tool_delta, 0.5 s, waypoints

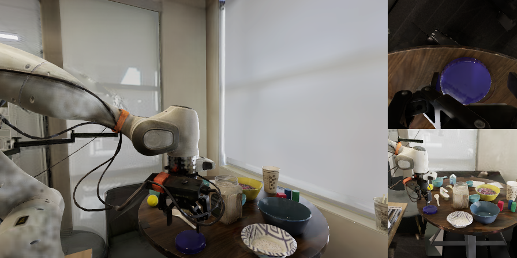R -29 318 518, 0 100 1, -93 0 37, 88. Camera 390, 0 6 100, 100 0 0

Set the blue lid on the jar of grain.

R494499567500500500500
